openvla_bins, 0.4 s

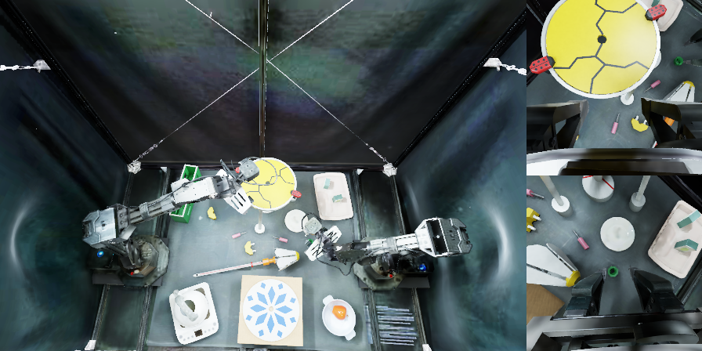R 195 244 1181, -29 -8 95, 77 -61 18, 43. L -64 67 989, 37 14 92, 63 69 -36, 55. Camera 1250, 1 -43 -90

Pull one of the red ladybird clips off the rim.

123 105 118 130 138 96 167 118 98 148 125 106 94 212
